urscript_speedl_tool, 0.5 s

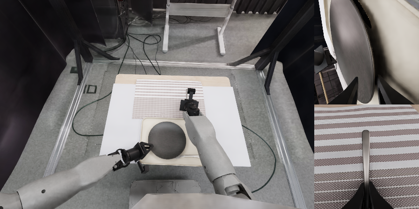R 190 860 461, 7 69 72, 99 1 -10, 7. L -35 840 173, 74 54 40, -48 84 -26, 25. Base. Head 0 64. Camera 875, 0 89 46, 100 0 0

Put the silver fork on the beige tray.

speedl(in_tool([0.028, 0.018, -0.064, 0.00, -0.04, -0.05]), a=5) # right
rq_move(255) # right
speedl(in_tool([-0.010, 0.019, -0.032, -0.02, -0.01, 0.01]), a=5) # left
rq_move(180) # left
set_base([0.000, 0.000, 0.000])
set_head([0.00, 0.00])
